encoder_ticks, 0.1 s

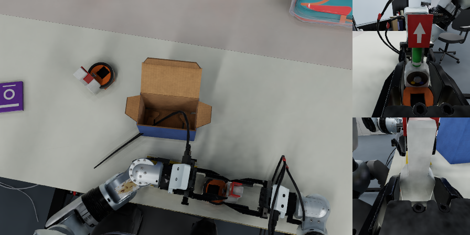R joints -36 -56 83 40 86 -59 92, 198 -126 40, -8 98 -17, 100 8 -2, 42. L joints -13 15 -35 -7 -10 2 -43, 199 -101 73, 11 -99 -2, -99 -11 0, 30. Camera 115 -26 899, 24 7 -97, 28 -96 0
1637,1407,2995,2502,3029,1376,3093,42,1900,2222,1650,1967,1933,2065,1554,30

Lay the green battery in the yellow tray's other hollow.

1638,1404,3004,2503,3027,1390,3094,28,1888,2201,1636,1982,1943,2068,1565,28
